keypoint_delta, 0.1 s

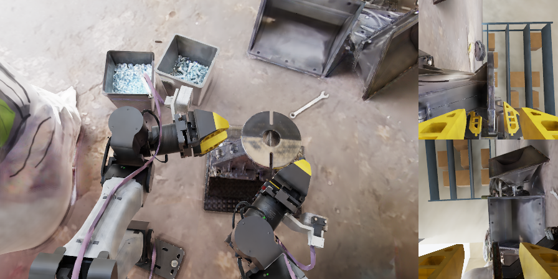R 185 565 165, 64 0 77, -1 100 1, 45. L 42 569 245, 98 0 18, 0 -100 2, 43. Camera 785, 3 93 37, 100 -3 0

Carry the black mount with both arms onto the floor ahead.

R499502499494496504497505501 L500498501499496500500505501
